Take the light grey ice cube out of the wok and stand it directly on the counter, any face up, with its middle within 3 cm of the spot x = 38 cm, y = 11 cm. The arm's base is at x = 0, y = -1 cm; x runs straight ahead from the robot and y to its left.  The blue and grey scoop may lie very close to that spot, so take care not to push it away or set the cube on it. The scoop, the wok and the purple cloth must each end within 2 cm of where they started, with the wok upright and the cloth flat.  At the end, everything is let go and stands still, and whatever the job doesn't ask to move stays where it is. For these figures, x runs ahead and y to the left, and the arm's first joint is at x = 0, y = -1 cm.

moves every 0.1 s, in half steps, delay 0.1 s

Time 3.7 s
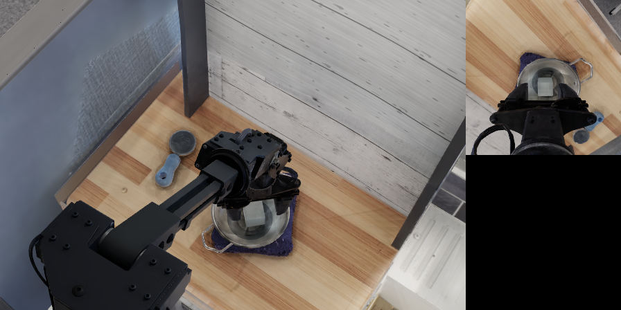C563 R503701335500600502401500485043

R498518500
R498518500
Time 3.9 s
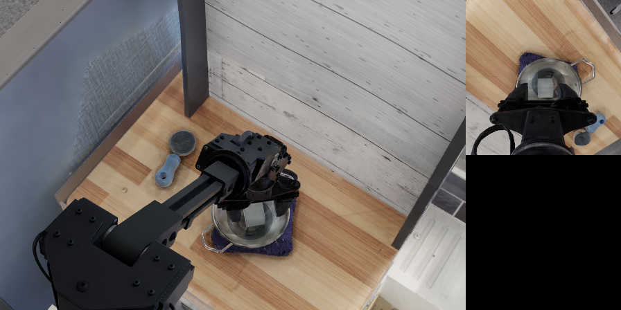C563 R503702335500600502401500485043

R496514501
R496508501502500500466
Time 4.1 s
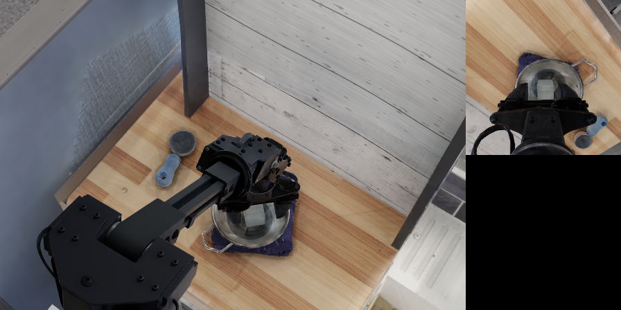C563 R503704335500600502401500485043

R496504503502500500466
R498502500502500500480
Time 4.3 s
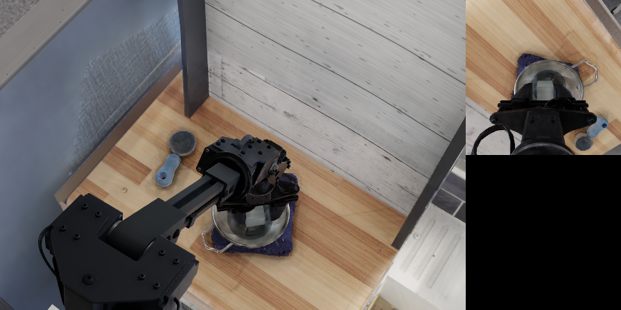C563 R503705335500600502401500485030

R498502500502500500488
R498502502500500502488
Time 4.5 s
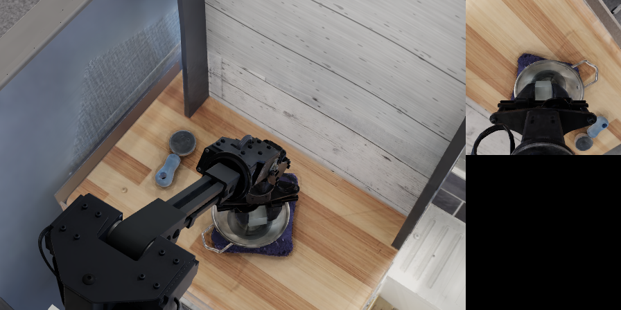C563 R503705335500600502401500485023

R496502503500500502488
hold
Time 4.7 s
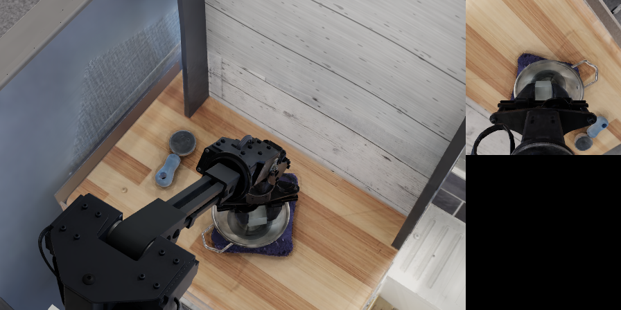C563 R503705335500600502401500485023

hold
hold
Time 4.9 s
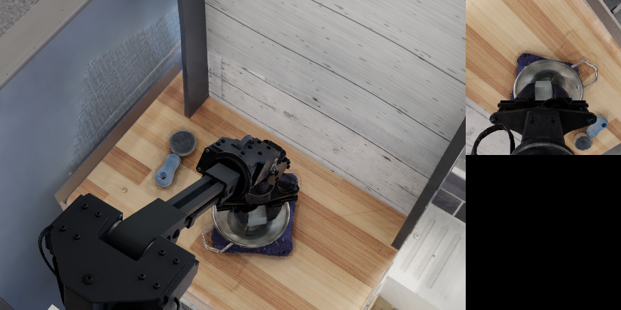C563 R503705335499600502401500485023

hold
R497462508
R496424517
R490422534502502498490
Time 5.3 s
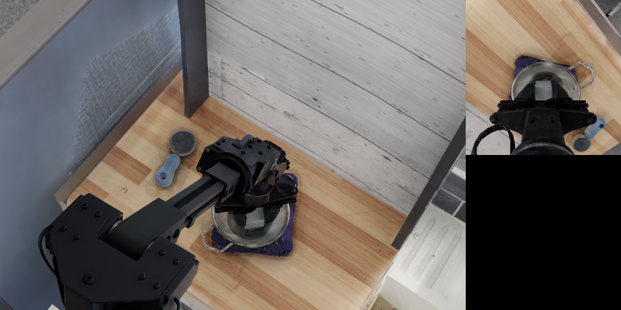C563 R502703334497600499401497486023

R489428554507504495490
R480454563503502495490
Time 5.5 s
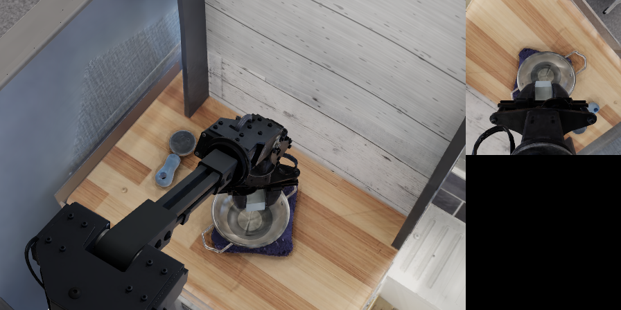C563 R502695338497600501401497488023

R479472565502504498490
R475494570500502498490
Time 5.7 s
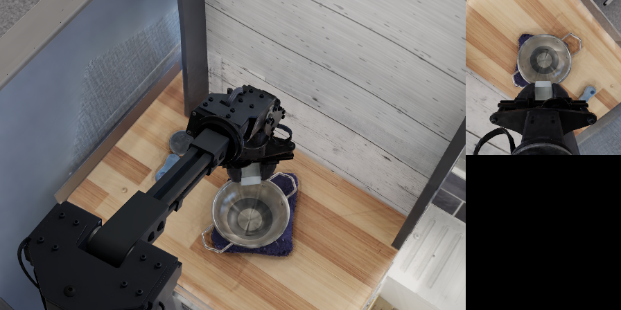C563 R501691343498600503401499490023

R475516566498504498490
R476534562
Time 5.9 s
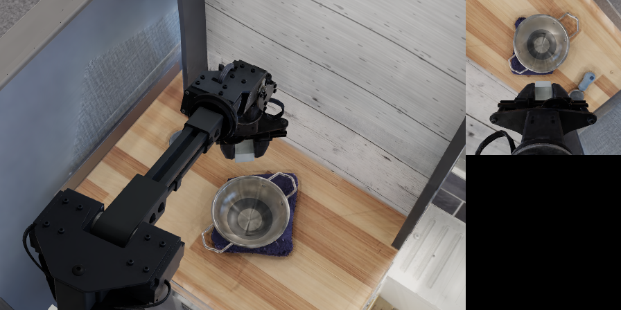C563 R498690352499600505400499493023

R479542551498502498490
R488530530
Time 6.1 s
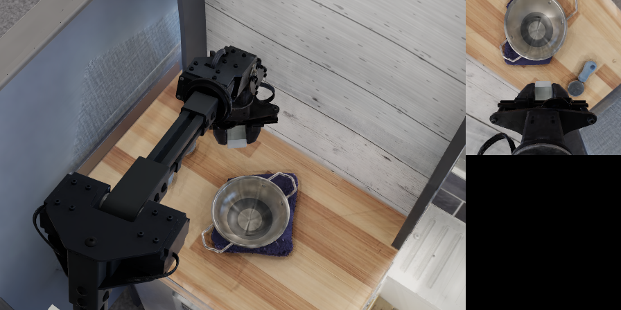C563 R496694358498600504400498494023

R492532517
R498532514
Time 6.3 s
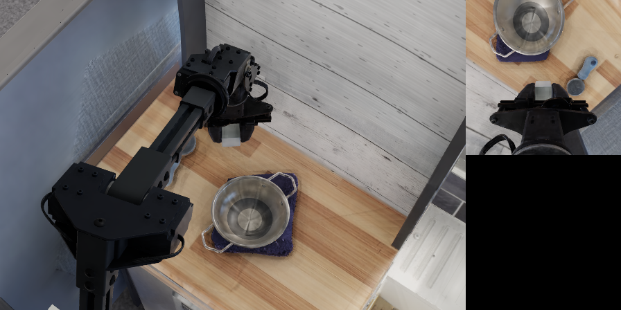C563 R495697360498600502400498495023

R496534513
R497528510
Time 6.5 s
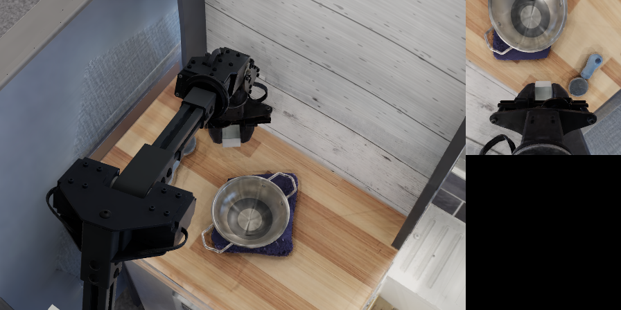C563 R495701361498600503400498495023

R499514508
R499510506
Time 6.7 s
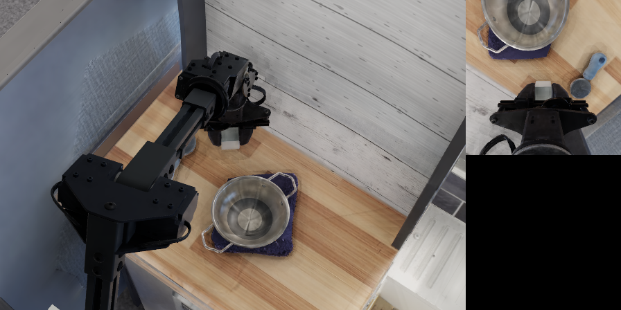C563 R494703362498600502400498495023

R501512504
R498512502
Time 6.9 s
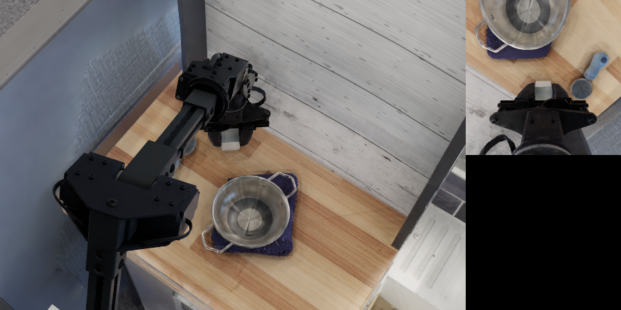C563 R494704362498600502400498495023

R498514500
R498512502
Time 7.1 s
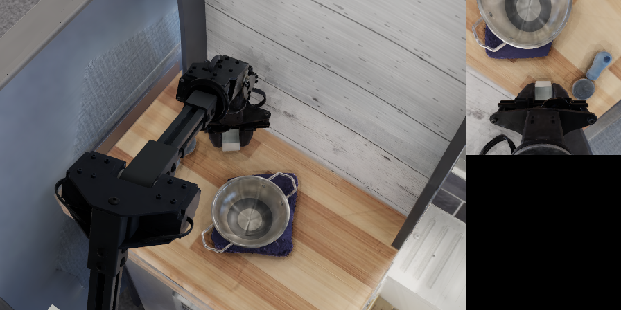C563 R495706362498600503400499495023

R500514502
R500508502
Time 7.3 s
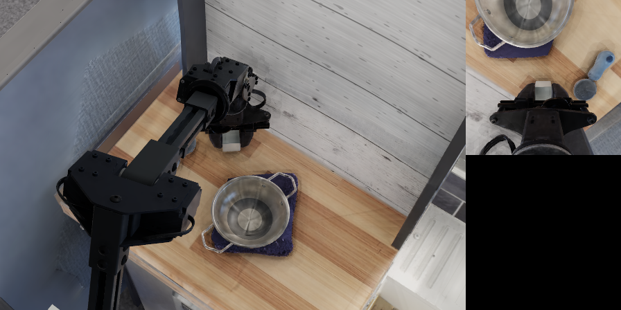C563 R495707363499600504400499495023

hold
hold
